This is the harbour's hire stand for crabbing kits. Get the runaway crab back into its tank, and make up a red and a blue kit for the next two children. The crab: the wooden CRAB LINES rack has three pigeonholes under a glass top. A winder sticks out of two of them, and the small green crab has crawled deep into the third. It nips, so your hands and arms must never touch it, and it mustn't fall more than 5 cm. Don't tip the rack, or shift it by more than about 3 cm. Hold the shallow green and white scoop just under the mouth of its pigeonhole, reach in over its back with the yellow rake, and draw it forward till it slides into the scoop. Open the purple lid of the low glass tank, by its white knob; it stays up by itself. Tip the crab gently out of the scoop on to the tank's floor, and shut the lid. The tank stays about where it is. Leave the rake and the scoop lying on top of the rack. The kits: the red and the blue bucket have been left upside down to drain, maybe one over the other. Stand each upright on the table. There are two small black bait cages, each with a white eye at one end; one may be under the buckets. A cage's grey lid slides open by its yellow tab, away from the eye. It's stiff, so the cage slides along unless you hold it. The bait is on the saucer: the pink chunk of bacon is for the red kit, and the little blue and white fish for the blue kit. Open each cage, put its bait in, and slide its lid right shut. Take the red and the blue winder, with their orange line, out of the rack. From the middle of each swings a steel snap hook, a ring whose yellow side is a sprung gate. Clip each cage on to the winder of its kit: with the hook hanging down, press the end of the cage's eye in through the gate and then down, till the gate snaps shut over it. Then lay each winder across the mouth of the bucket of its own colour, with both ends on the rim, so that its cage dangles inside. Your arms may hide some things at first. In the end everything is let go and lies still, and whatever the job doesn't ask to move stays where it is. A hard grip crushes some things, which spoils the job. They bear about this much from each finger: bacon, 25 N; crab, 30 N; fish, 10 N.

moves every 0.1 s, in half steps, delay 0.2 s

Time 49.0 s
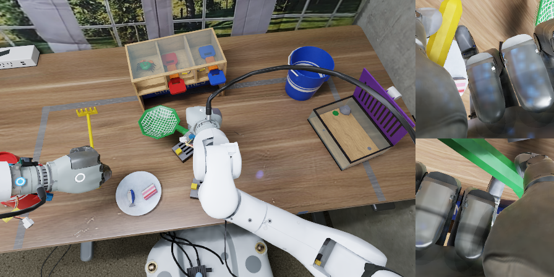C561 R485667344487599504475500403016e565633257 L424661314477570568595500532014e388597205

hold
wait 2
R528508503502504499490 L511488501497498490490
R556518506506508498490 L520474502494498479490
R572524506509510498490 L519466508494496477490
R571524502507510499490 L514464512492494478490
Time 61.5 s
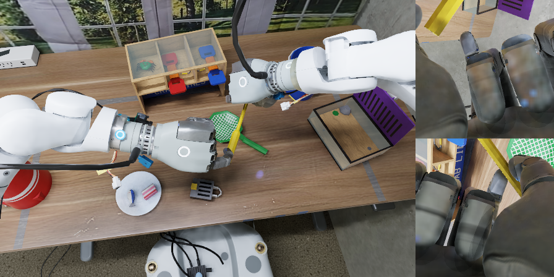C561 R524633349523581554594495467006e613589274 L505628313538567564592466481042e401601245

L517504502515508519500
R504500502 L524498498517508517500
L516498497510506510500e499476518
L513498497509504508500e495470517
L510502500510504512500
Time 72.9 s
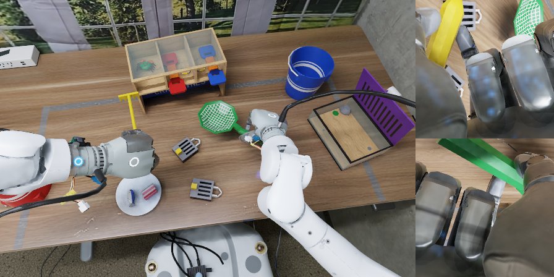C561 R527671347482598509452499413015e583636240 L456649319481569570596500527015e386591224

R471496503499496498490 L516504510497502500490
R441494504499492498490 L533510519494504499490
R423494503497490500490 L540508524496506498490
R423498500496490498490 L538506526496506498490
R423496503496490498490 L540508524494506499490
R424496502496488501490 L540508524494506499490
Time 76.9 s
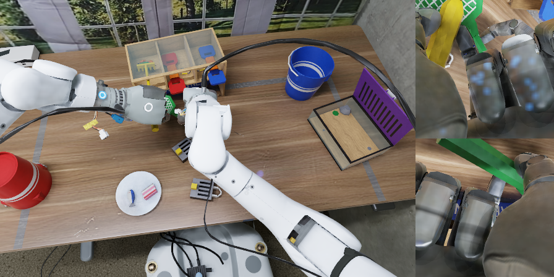C561 R481665357483598492470487406015e553628264 L459653355486574566598500521015e401586257

R501498504 L481500559
L483500549
L486500540
L490512523493498498490
L495524509488498497490
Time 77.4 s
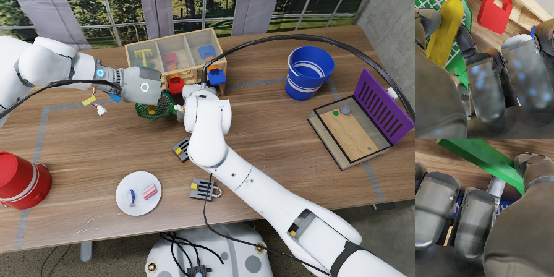C561 R481665358484598492470487406015e553627266 L456653368486574566598500521015e408582266

L499518493492498499490
L502506480
L506500469
Re504494512 L510502464
Re504494512 L513502459497500500490
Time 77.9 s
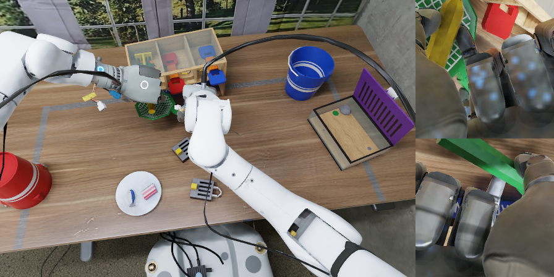C561 R482665358484598492470487406015e553626267 L456655366486577562598500522015e410582267

L515502455e472506474
L515500452
L511502450497502500490
L513504449
L512502452
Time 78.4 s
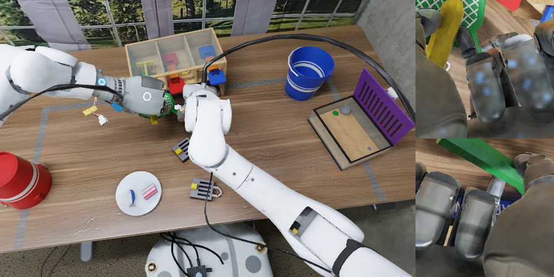C561 R482665358484598492470487406015e554626268 L460654355487578561598499521015e403584260

L512502454498500501490
L511502460
L509502467
L506504472
L506506475e486494486
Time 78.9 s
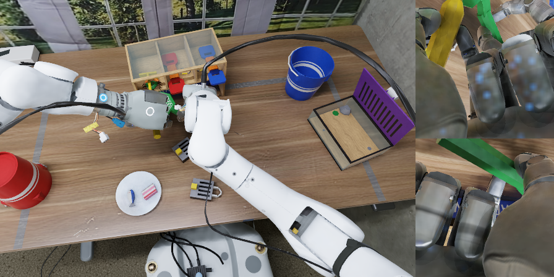C561 R482665358484598492470487406015e554626268 L463654345487579561598500521015e398586254

L507506474e487492487
L503506475
Re503494510 L506504475
Re503494510 L506504475
L507504474
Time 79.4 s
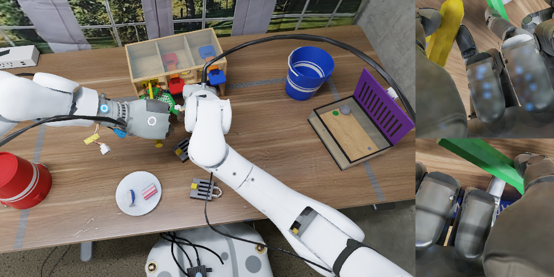C561 R482665358483598491470486406015e554626268 L464654339487579561598500521015e395585250

L507504474
L507506474
L505482481
L503464488
L500454497504500502490
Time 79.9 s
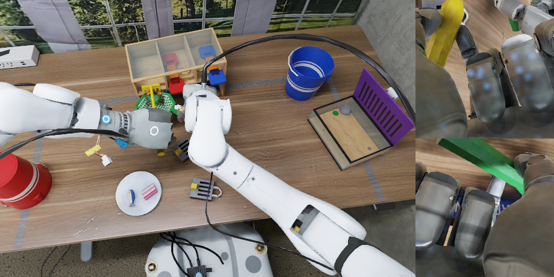C561 R482665358484598492470487406015e555625269 L466654333487579560598500521015e393585247

L497470503
L497478500
L496480498
L497476500503498500490
L498478501e492482496
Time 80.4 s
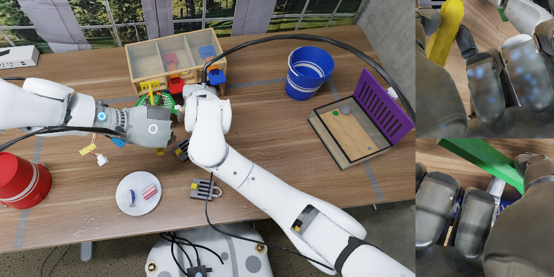C561 R482665358484598492470487406015e555625269 L467646332487578561598500521015e392583246

L498482501e493480498
L497486500
L497486500503500503490
L499486498
L498492501
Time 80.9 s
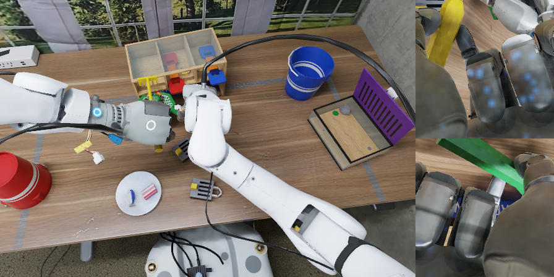C561 R482665358484598492470487406015e555625269 L467642331487577562598500522015e391580246

L497496503
L497500503
hold
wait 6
R507508477510500502490
R514516453518498506490
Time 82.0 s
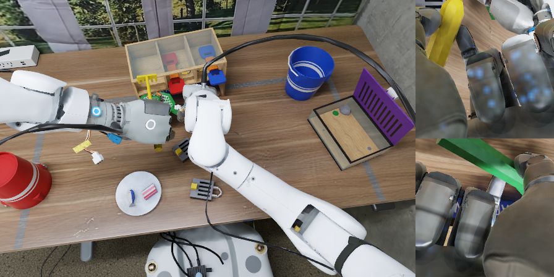C561 R482665358484598492470487406015e556627266 L466641331486577562598500521015e391579246

R526526436519500508490
R533524435516502507490
R547518447512506506490 L507486525502488499490
R557512459508508504490 L513470551504476499490
R556508473504510502490 L518462557507476499490
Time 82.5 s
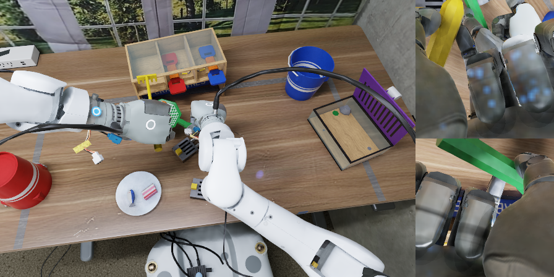C561 R489668347479597508468500405015e565635252 L466641332484577562597501525015e391579247

R561504480501512502490e523514446 L514470556507476499490
R567502482501512502490e522514444 L515478554506476498490
R576504480500514503490 L517482556504476499490
R551504487500510500490 L513488536503484500490
R551500490500510500490 L513496536504484499490
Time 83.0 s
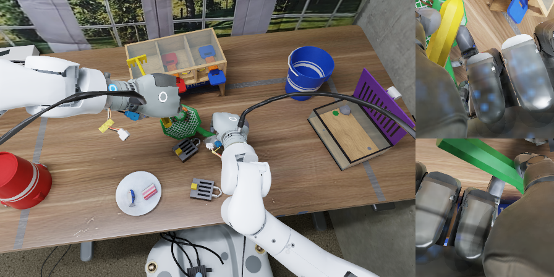C561 R504669342478597512459502409015e573638240 L470634346470574560589498546015e395581252

R561500487500510500490 L512504544504480499490
R579500483500514500490e520504445 L519508549503476497490
R552500489500510500490e503506449 L514508530502484499490
R551504487500510500490 L515508532502484499490
R563504486500512500490 L514510543503480500490
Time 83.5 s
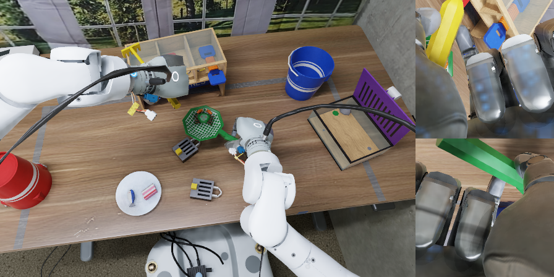C561 R518668339480597515451503413015e579638232 L472634356461572557580496559015e401584258

R577500484500514500490 L520510551504476499490
R552500489500510500490 L514508530502484499490
R552500489501510502490e505500455 L514510530502484499490
R563500486501510502490e506498447 L512510544502478499490
R580504482500514500490 L520510551503476497490
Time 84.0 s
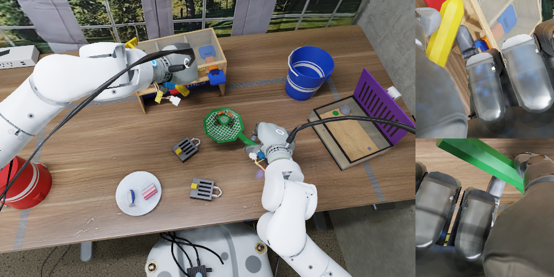C561 R531668337480597517444503417015e583638224 L475635366452570552569494572015e408587263

R557502488500510500490 L513508533502486499490
R554502487500510500490 L512508531503484500490
R564500487502512499490 L512510544503478500490
R580500485502514499490e509492454 L521508552504476499490
R554502487500510500490e498496463 L512506534503484500490
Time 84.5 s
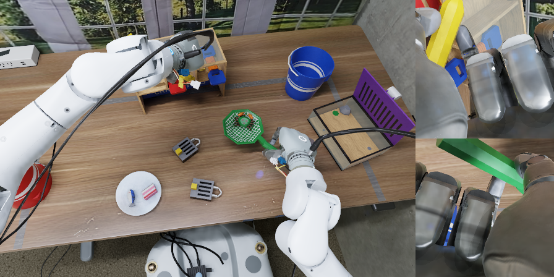C561 R546668333482596520437504423015e586637214 L478636377444570544555491583015e417590269

R556502486500510500490 L510504535503484500490
R566500486500512500490 L511504545503478500490
R580500485502514499490 L519504552504476499490
R555500489502510499490 L513502536503484500490
R556500486499510498490 L507506531503486500490
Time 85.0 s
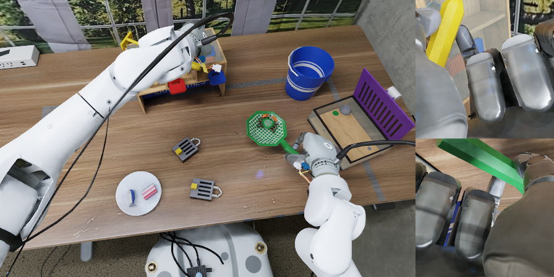C561 R562668330483596522429504429015e588635206 L481638388437569536539488591015e430590274

R564500484500512500490 L505506535503484500490
R580500485502514499490e501490463 L512508537503484500490
R557500488502510499490e496494473 L510502525503490500490
R556500486500510500490 L503506516501494502490
R564500484500512500490 L500510513501494502490
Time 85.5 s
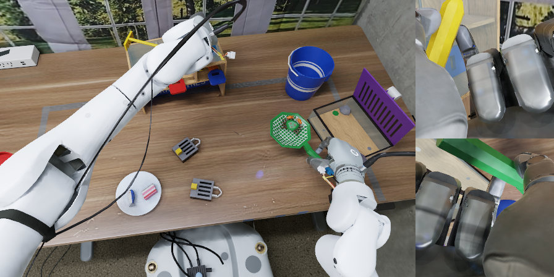C561 R576668327486596524423505436015e590633200 L483640395433568529527487595015e442589278

R581498483500514497490 L504512512
R555500489500510500490 L505506509
R554500487500510500490 L502508506
R564500484500512500490 L501510504
R580498482502514499490 L504516502
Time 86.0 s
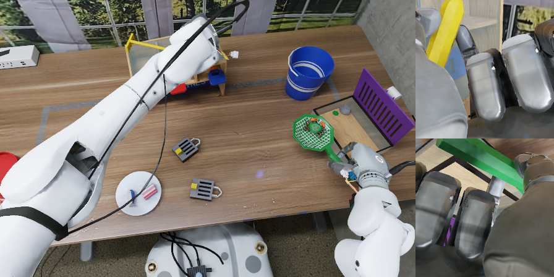C561 R589668325487596525418504443015e591631195 L483643397432568527524487596015e447588279

R557498488502510499490 L503514500
R528498493 L502508499500500500532
R506500498 L503502500502500499532
L503500500502500499523
hold
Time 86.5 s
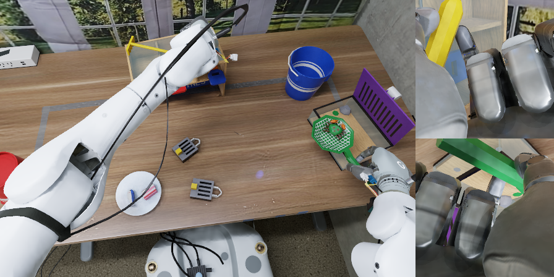C561 R599668322489596527415505448015e591629192 L483645397432568527524486596038e448589278

hold
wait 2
L503476500
L503458500
L500446503
L497460505
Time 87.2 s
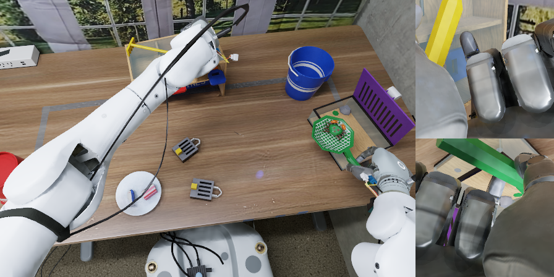C561 R599668322489596527415505448015e591629192 L484643396432568527525487596041e447589278

L498468504
L498472501
L500468503
L498472504
L497476503
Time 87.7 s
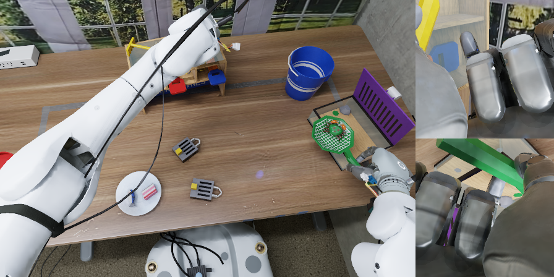C561 R599668322489596527415505448015e591629192 L484636397432568527525486596041e446586279

L497478503
L497476503
L498476501
L498482501
L498490501
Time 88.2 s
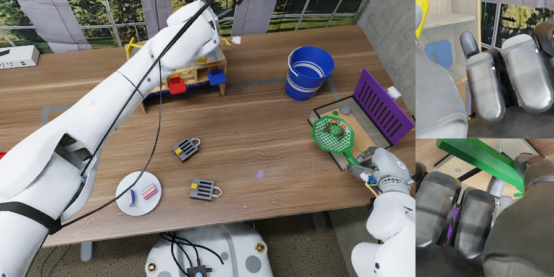C561 R599668322489596527415505448015e591629192 L484632397432568527525486596041e445585280

L497494503
L497494503
L498494501
hold
hold
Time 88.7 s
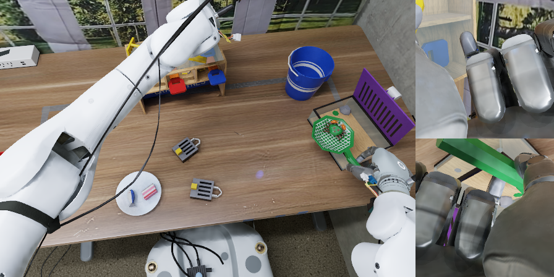C561 R599668322489596527415505448015e591629192 L484631397432568527525486596041e444584280

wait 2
R527502512500500497490 L484500487499498498500
R554502526 L469498474499498496500
R556498525 L471502477
R560494526503502495490 L474506474498498494500
R563500531503500495490 L474504467498498494500
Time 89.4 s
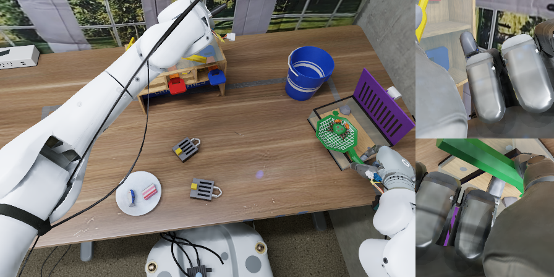C561 R606669325490596527415506448015e593629194 L478630394432569526523486596041e439586278

R556498525503500495490 L472504474
R552498523501502492490 L472504471498498494500
R550502527500500490490 L470504463497498493500
R539504523496500483490 L456502461499498493500
R525506516495500478490 L457504460499498493500
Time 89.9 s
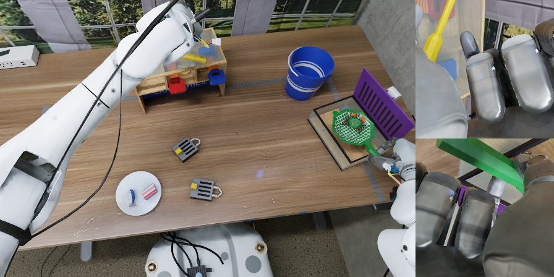C561 R619670331495596527415511448015e596629198 L471629387435572523520487597041e429590274

R499512508493498475490 L459504459497498493500
R491514508493498472490 L459502459497496493500
R484510505492498473490 L457500460499496493500
R481510505490498475490 L457502460499498493500
R482504507492498473490 L456504458497498493496e449500462
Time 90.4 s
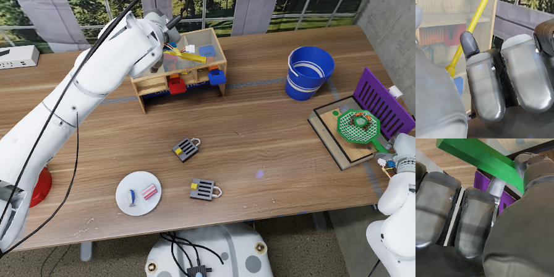C561 R622671333519596522420528447015e600629204 L460629377439577521517487598041e416593266

R481504505492498473490 L456504458498496494500e452496462
R481502505492500473490 L456500461499496496500
R481498505492500473490 L459504459498498494500
R482494507492498473490 L456502458497498493500
R484490505490498475490 L455502459498498491500
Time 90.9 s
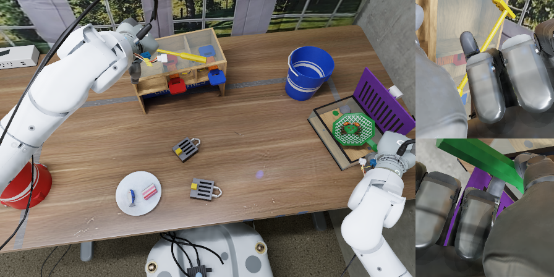C561 R620670333542589515428543445015e600630212 L449629368443580518514488598039e405593257

R484488505491498476490e477514519 L457502460499498493500
R485486507493498475490e473516514 L457502460498496494500
R487490503493500475490 L464502465498496494500
R488488504492500473490 L469500471
R490492500492500478490 L472502474499498496500
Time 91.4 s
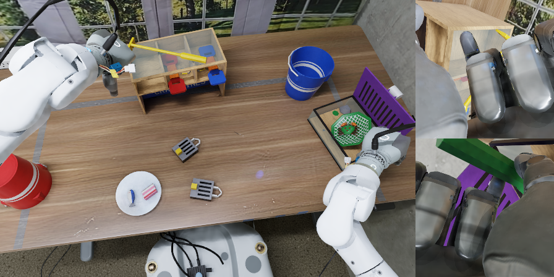C561 R617666334562578509441555441015e597632216 L439629358448584515510489599039e396592246

R495492497493500482490 L473504473499498496500
R506496485495500491490 L470502473499498496500e473482463
R514496479 L472502471499498496500e474480462
R520496474e507494467 L473502476499498496500
R522492472e504494466 L478504479
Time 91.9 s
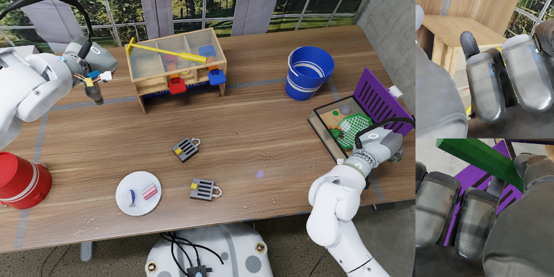C561 R617664332572569506448559438015e595633216 L431628352450586513508489599039e390590238

R517480476502500506490 L478504479499500496500
R511464481506500513490 L480502478
R501446492509500521490 L478502479499498498500
R495440497510500528490 L479502481499498496500
R488446507513500533490 L479504481499498496496
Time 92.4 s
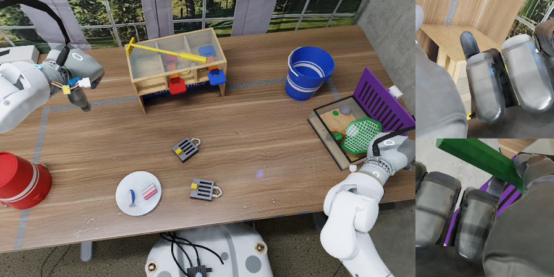C561 R620659326565576507442555440015e598631210 L425628347453587512507490599039e386586231

R484452513515500534490e495502491 L475504479
R483462514513500536490e487506493 L480504478497498497500
R483462514514500537490 L480502478
R484462515514502537490 L478502479500500497500e495498471
R486464514513502536490 L479502481500500497500e497502471
